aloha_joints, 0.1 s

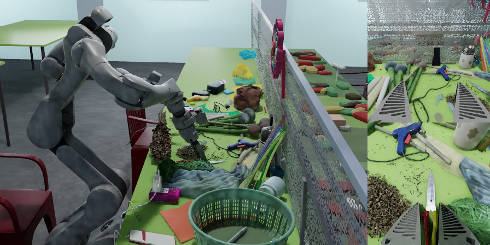R joints 20 -54 -95 -126 119 -33 -58, 454 -55 38, 37 20 -91, 46 -89 0, 45. L joints 126 -17 -5 -163 6 16 -20, 341 246 190, 93 -3 -36, -3 -100 -1, 119. Camera 546 -1769 827, -9 93 -34, 100 10 0
[2.207, -0.289, -0.092, -2.845, 0.104, 0.276, -0.346, 0.99, 0.349, -0.946, -1.660, -2.202, 2.079, -0.568, -1.016, 0.38]

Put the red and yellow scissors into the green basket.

[2.207, -0.289, -0.092, -2.845, 0.104, 0.276, -0.346, 0.99, 0.401, -0.946, -1.744, -2.205, 2.072, -0.512, -0.998, 0.38]
